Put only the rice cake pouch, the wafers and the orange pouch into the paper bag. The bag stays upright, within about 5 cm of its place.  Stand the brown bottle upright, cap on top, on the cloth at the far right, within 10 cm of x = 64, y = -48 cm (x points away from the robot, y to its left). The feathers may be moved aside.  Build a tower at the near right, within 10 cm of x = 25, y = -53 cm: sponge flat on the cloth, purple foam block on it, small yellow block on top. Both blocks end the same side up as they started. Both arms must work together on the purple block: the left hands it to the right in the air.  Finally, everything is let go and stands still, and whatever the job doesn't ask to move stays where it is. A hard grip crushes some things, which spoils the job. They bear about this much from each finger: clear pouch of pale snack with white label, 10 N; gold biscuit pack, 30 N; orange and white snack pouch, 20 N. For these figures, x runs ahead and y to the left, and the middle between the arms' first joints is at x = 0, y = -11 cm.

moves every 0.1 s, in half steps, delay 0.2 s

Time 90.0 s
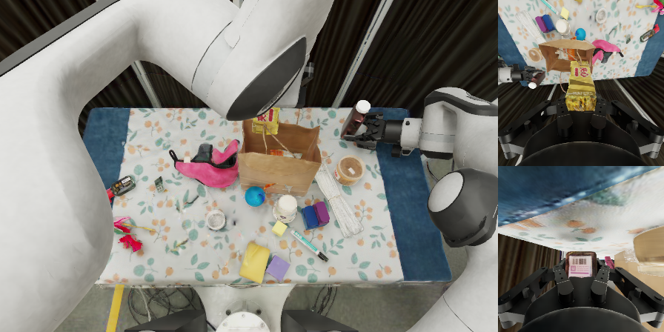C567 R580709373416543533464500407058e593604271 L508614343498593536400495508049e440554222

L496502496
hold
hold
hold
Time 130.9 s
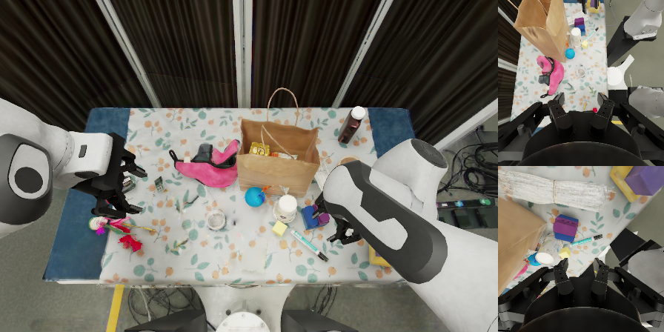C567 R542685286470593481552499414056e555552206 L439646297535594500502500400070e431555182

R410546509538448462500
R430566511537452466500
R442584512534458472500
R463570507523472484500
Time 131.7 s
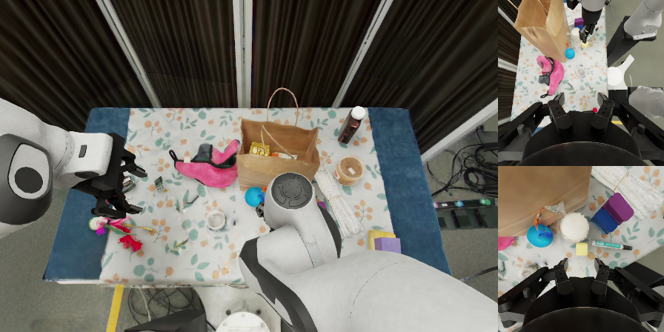C567 R518699288502600500583499445056e547552215 L439646297535594500502500400070e431555182

R503494508508500497500
R503496506507502498500
R503496500
R504498496
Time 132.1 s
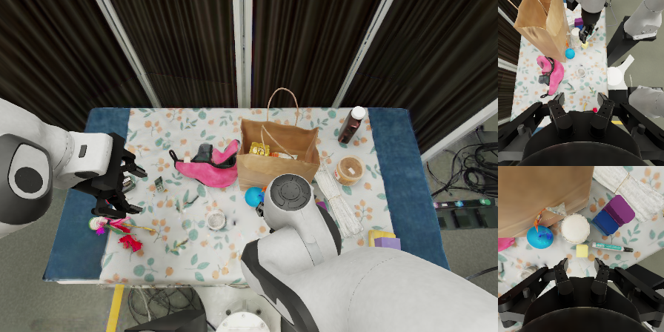C567 R518699290503600502584499445056e547553216 L439646297535594500502500400070e431555182

R505500494
R505500494
R504498496
R503496497
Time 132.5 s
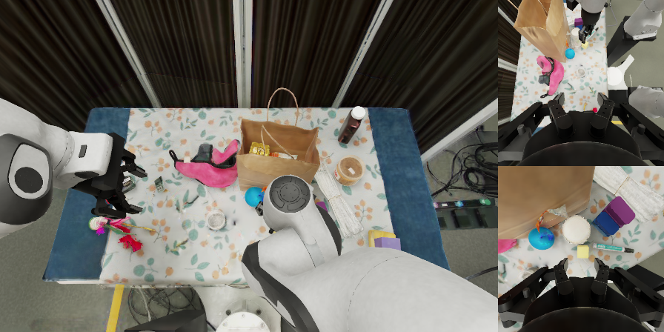C567 R518699290503600504583500445056e547553216 L439646297535594500502500400070e431555182

R501496499
R503494500
R503494500
R501496499
hold
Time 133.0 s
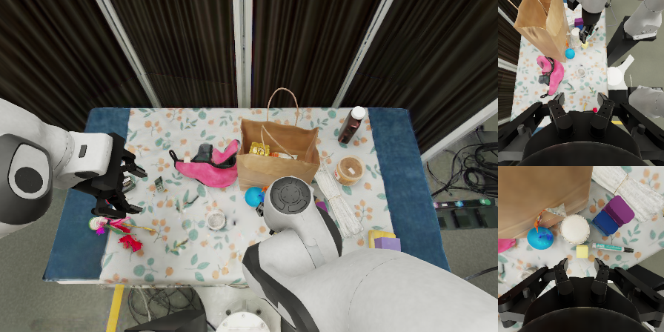C567 R518699290503600504583500445056e547553216 L439646297535594500502500400070e431555182

hold
hold
hold
hold
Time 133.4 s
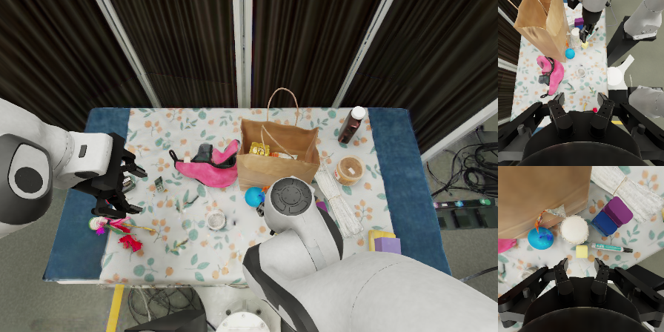C567 R518699289503600505583500445056e547552215 L439646297535594500502500400070e431555182

R492526500507500496500
R485554502515500490500
R483568501512502492500
R481582496e497524618
R483582498496502504500
R485576505492500506500
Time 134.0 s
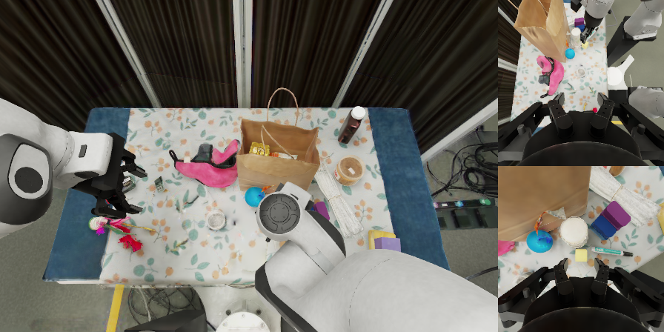C567 R519702290510599514583499445056e546553218 L439646297535594500502500400070e431555182

R486562515492500506500
R488552522495500506500
R491548522496502504500
R491546519496502504500
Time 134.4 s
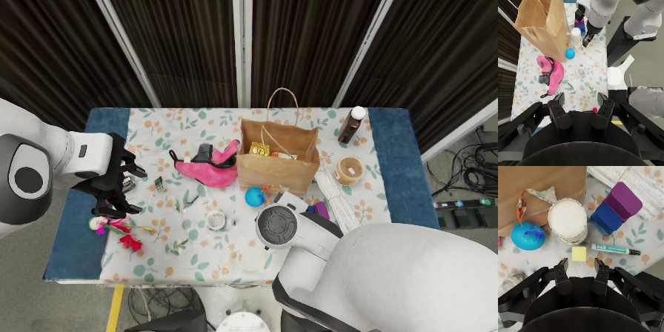C567 R519710287510599513583499445056e547555228 L439646297535594500502500400070e431555182

R491546516494502503500
R489546515494500503500
R488538516
R485532516
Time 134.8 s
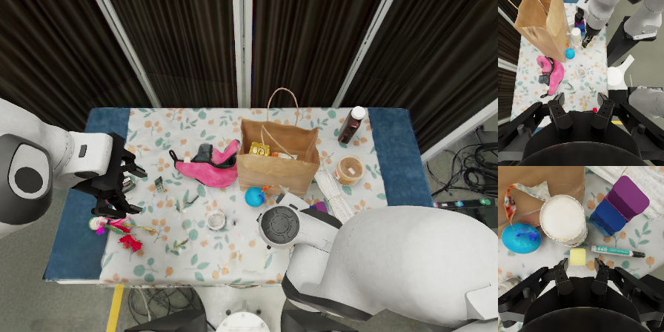C567 R520713288509599513583499444056e547557234 L439646297535594500502500400070e431555182

R485526516
R485524516
R486522515
R486522515
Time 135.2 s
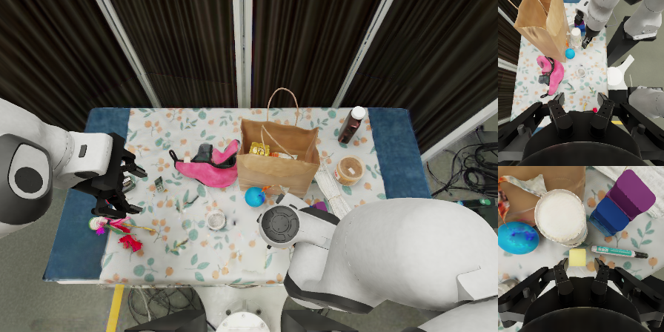C567 R520715288509599512583499444056e547558236 L439646297535594500502500400070e431555182

R489522512497500503460
R492522506496500502460
R496516502496500502460
R499510499497500500473
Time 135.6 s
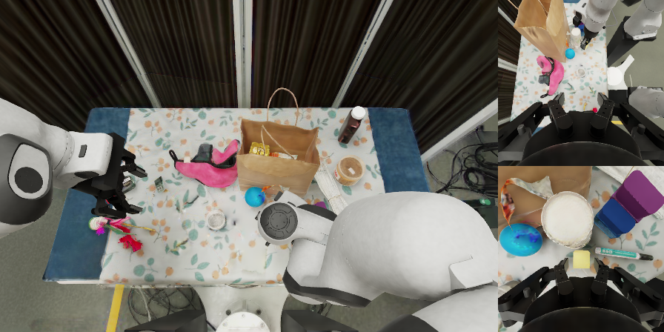C567 R519716290508599512583500444047e547559238 L439646297535594500502500400070e431555182

R500500500
hold
R500498500
R500498500500500500514
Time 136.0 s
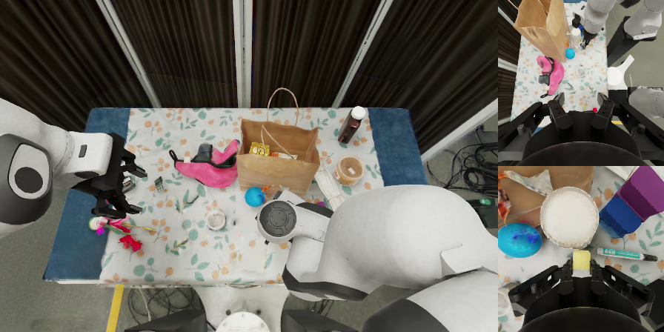C567 R518717290508599512583500444030e547560241 L439646297535594500502500400070e431555182

hold
hold
R501498496500500500493
R501496496500500500486
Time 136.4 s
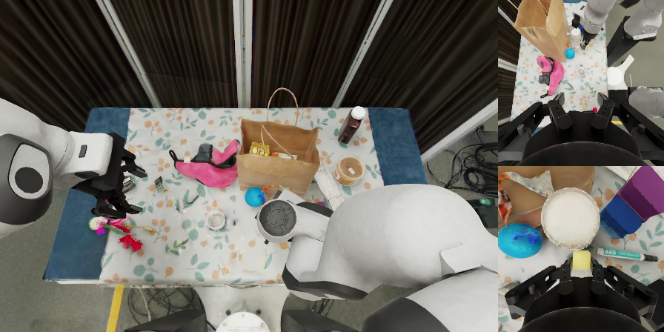C567 R518717290508599512583500444040e547560241 L439646297535594500502500400070e431555182

R501496499500500500487
R501494499
R501494499
R500490494500500500482
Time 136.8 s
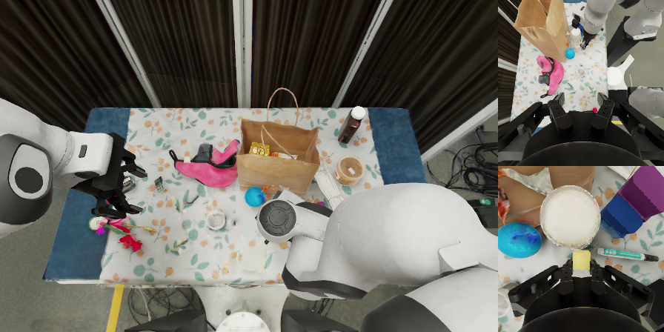C567 R518718290508599511583500444030e547560241 L439646297535594500502500400070e431555182

R497484492500500500482
R497476489500500500483
R497468486
R501450484499500501490
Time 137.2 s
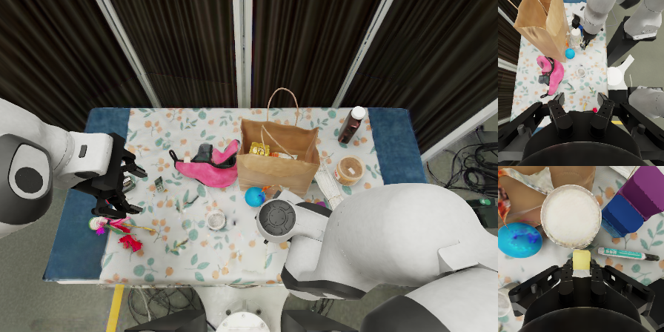C567 R518717290507599511583500444029e546560241 L439646297535594500502500400070e431555182

R509434481497502500490
R520414478499512499490
R530400473498524496490
R541392473501546496490
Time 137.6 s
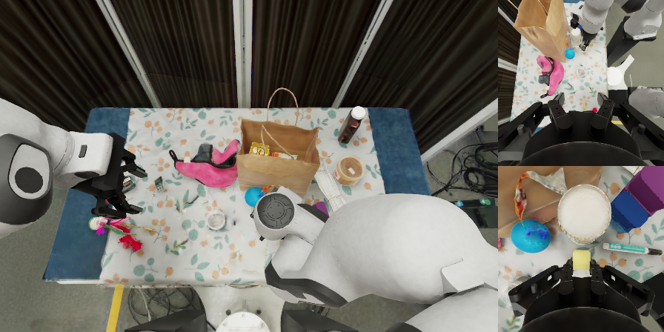C567 R514713290504600508582502442029e546558236 L439646297535594500502500400070e431555182

R546388471503564494490
R556394473504582493490
R558400472504596493490
R568416473505604494490
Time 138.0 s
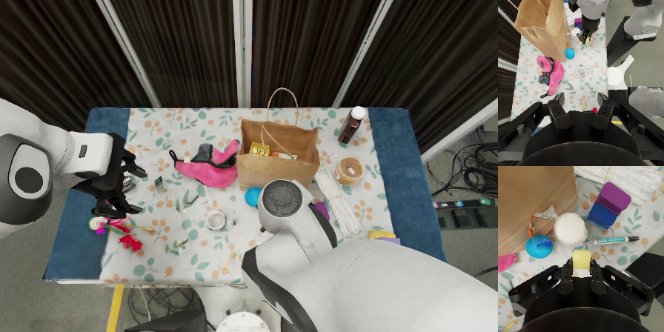C567 R517700290505600505565500424029e545553218 L439646297535594500502500400070e431555182

R580428476505608494490
R597446478504608496490
R610460479503610494490
R621476479503610494490
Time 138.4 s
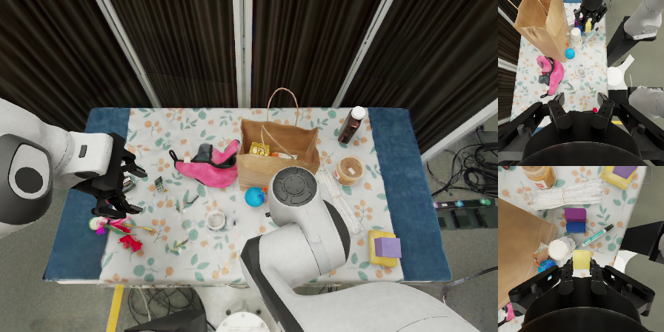C567 R525688289509600502518501402029e546552202 L439646297535594500502500400070e431555182

R628488480503610494490
R636500477501610496490
R645506474501610496490
R653512468501608496490
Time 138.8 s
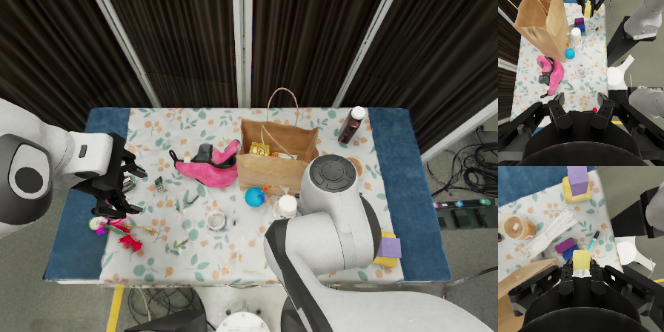C567 R542685290511599498463502407029e544553197 L439646297535594500502500400070e431555182

R656516465501608496490
R657514458503606497490
R655514453503606497490
R644514451501598496490
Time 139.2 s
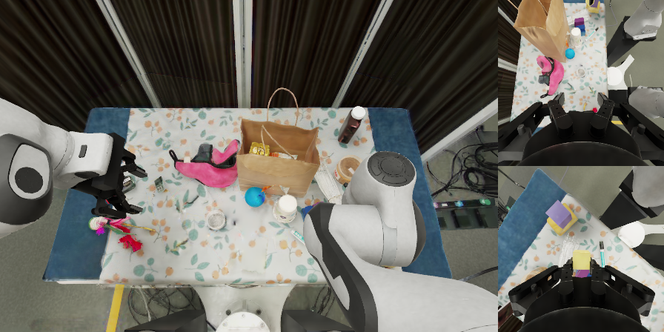C567 R564686288509599493419504441029e543553199 L439646297535594500502500400070e431555182

R631516450501592496490
R600524457501574496490
R577532465501558496490
R544542476498536496490
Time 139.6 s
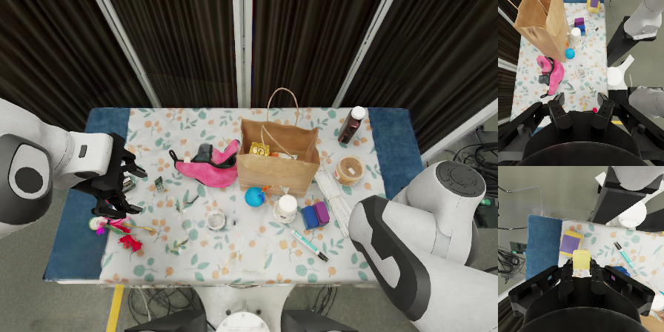C567 R586687281506599492401505489029e543552202 L439646297535594500502500400070e431555182

R522548482497520497490
R507544487497510497490
R502538489
R502530489
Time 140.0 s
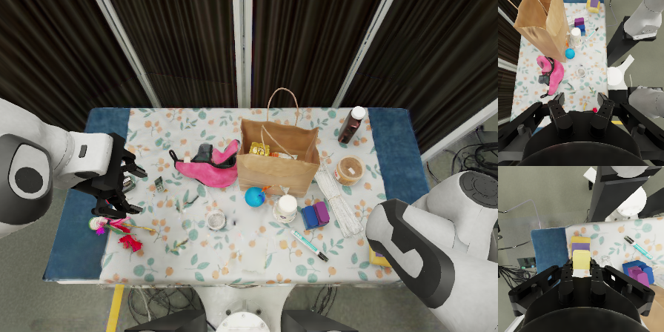C567 R593691279505600492400505508029e547552207 L439646297535594500502500400070e431555182

R505526488
R505520488
R504514487
R502512489
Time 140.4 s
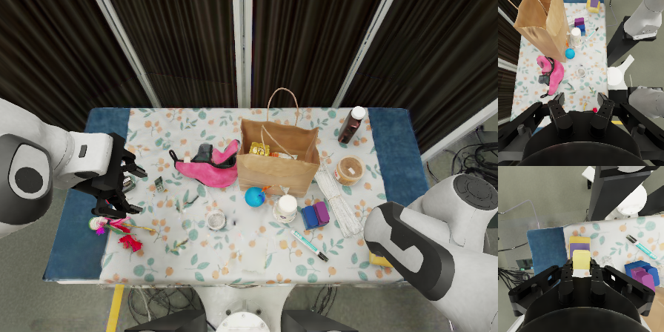C567 R593694279504600491401505510029e550552210 L439646297535594500502500400070e431555182

R502510489
R502508489
R502508489
R501508490
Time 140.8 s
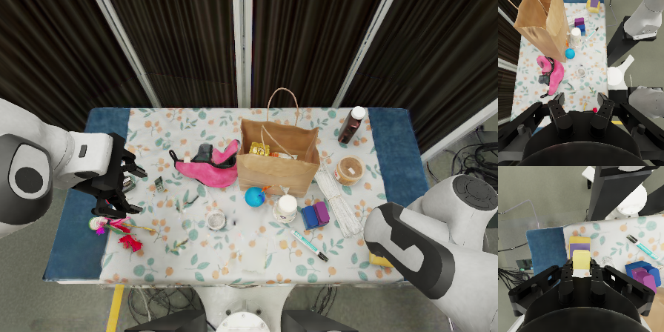C567 R593695279504600491401505510029e550552211 L439646297535594500502500400070e431555182

R501506493
R501504496
hold
hold
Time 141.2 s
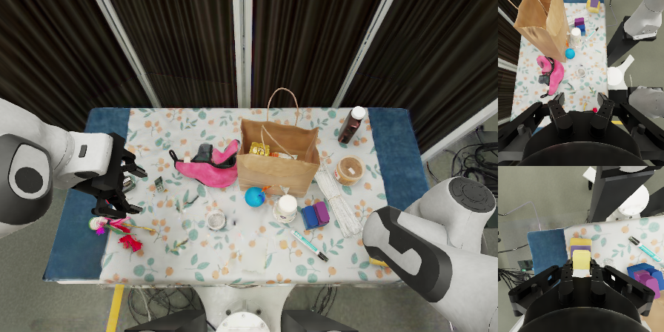C567 R594696278506599490401507510029e550552211 L439646297535594500502500400070e431555182

hold
hold
R499500501500500500527
R499500501500500500527
R499500501500500500527
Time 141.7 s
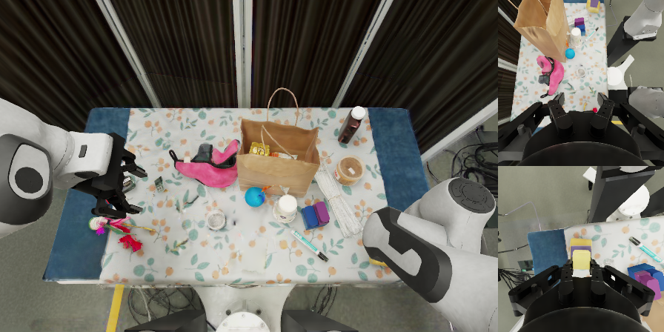C567 R594696278506599490401507510029e550552211 L439646297535594500502500400070e431555182

R500500500500500500517
R500500500500500500505
hold
hold
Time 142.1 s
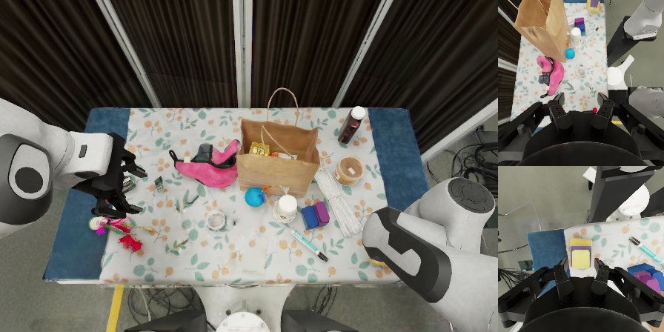C567 R594696278506599490401507510056e550552211 L439646297535594500502500400070e431555182

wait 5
R499472504
R497446506
R494418519
R490394529
R483380547
R475378559
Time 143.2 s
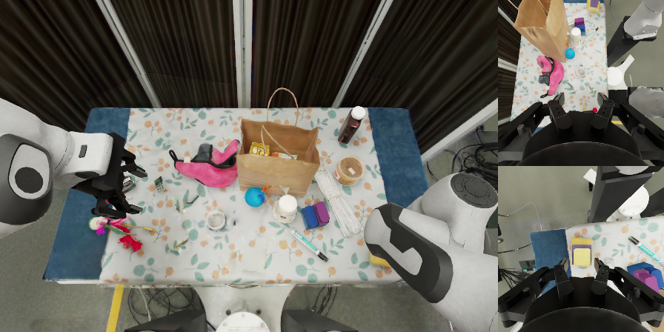C567 R595693279507599489401508510056e549552209 L439646297535594500502500400070e431555182

R470380573503500506500
R465384582503502508500
R467416562503502508500
R469446539502502510500
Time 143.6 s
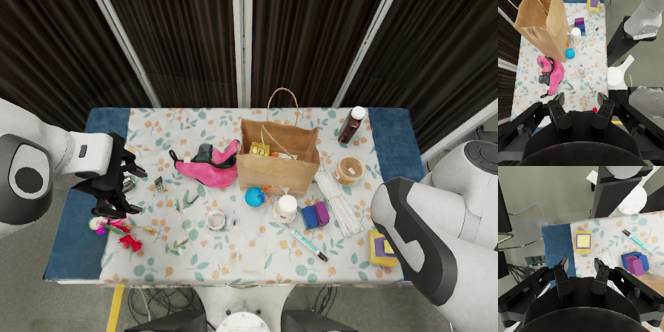C567 R595677288509599490401510509056e544552204 L439646297535594500502500400070e431555182

R471474514500502508500
R472486504499502510500
R472490501499502510500
R472490501499502510500
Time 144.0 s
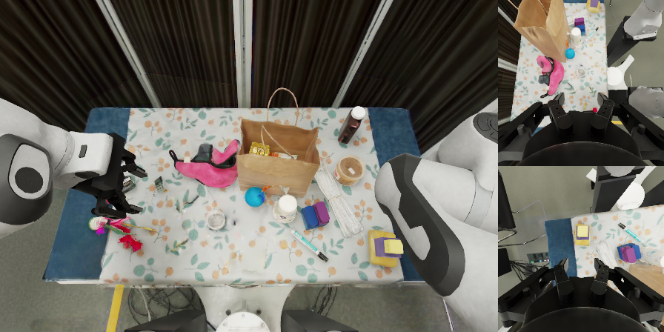C567 R594670294510599491401511509056e544552203 L439646297535594500502500400070e431555182

R477488504500500508500
R485488505
R493490502
R499494499
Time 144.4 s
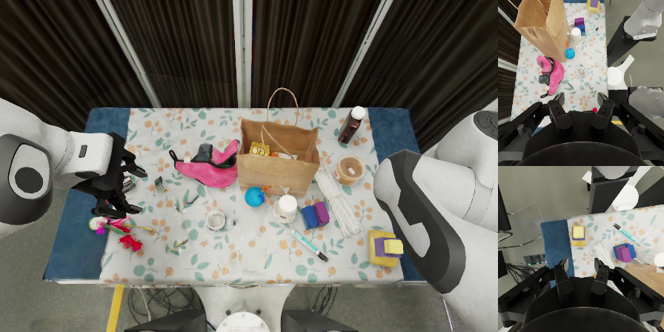C567 R591670294506599490401507511056e544552203 L439646297535594500502500400070e431555182

R501496496
R503498494
R504498496
R504498496
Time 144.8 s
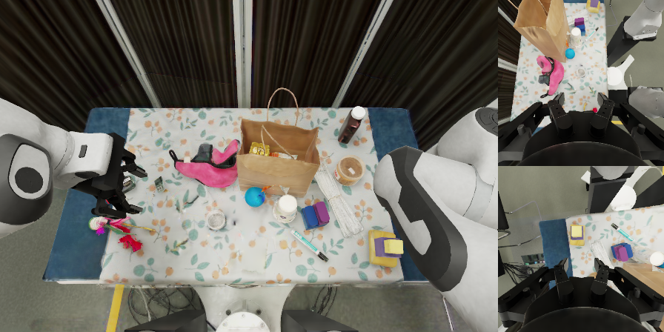C567 R590669294505599490401506510056e544552203 L439646297535594500502500400070e431555182

R504498496
R503498494
R503500494
R501500496
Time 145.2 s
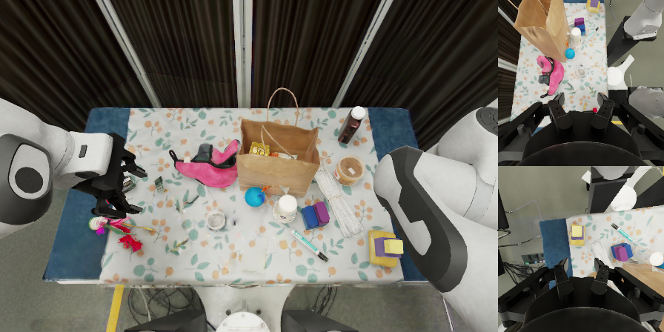C567 R590669294505599490401506509056e544552203 L439646297535594500502500400070e431555182

R501502496
R500504497
R500504497
hold
hold
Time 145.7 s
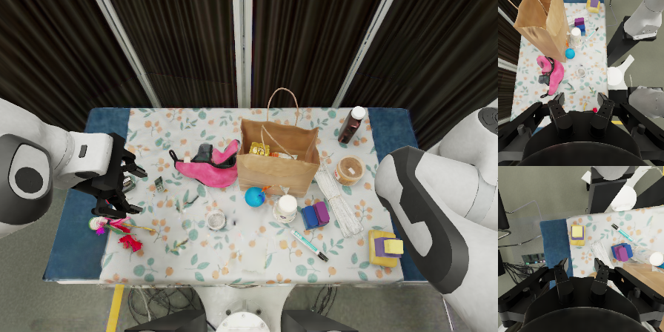C567 R590669294505599490401506509056e543552203 L439646297535594500502500400070e431555182

hold
hold
hold
hold
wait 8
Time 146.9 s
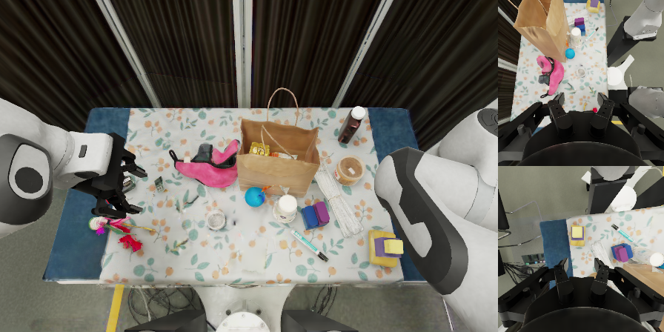C567 R590669294505599490401506509056e543552203 L439646297535594500502500400070e431555182

hold
hold
hold
hold
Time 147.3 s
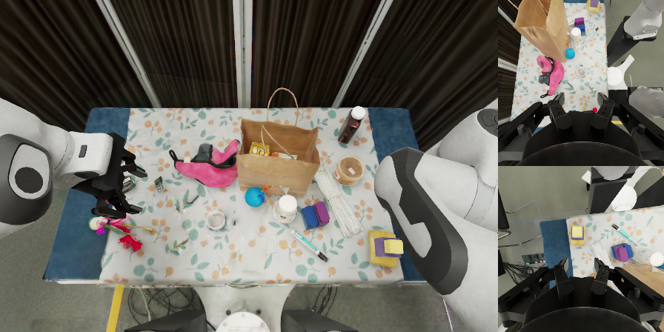C567 R590669294505599490401506509056e543552203 L439646297535594500502500400070e431555182

done
